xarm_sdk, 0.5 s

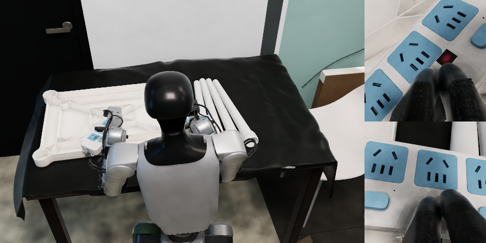R 354 -95 84, 79 -2 -62, 21 -93 30, 0. L 347 227 81, 75 31 -58, 18 -94 -28, 0. Camera -676 42 1019, 74 -6 -66, -9 -100 -1
right.set_servo_cartesian([354.2, -94.8, 84.3, 154.3, -46.8, 32.3])
right.set_gripper_position(0)
left.set_servo_cartesian([347.3, 227.0, 80.8, -154.3, -49.8, -9.5])
left.set_gripper_position(0)

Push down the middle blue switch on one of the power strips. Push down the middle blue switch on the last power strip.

right.set_servo_cartesian([343.1, -94.6, 111.5, 150.1, -51.8, 35.9])
right.set_gripper_position(559)
left.set_servo_cartesian([337.6, 221.2, 107.5, -150.4, -54.4, -13.2])
left.set_gripper_position(550)
